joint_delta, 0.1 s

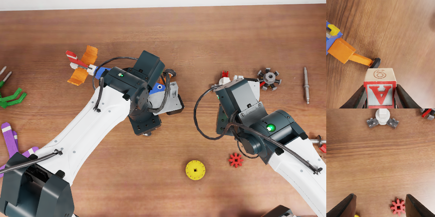R joints 28 71 60 -55 16 33, 271 -157 190, 48 -5 -88, -15 -99 -2, 50. L joints -31 98 79 -64 7 39, 281 55 140, 3 -18 -98, -94 -33 3, 29. Camera 24 20 904, 36 0 -93, -3 -100 -1

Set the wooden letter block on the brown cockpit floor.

R500500500500500500501 L544524580460482448471
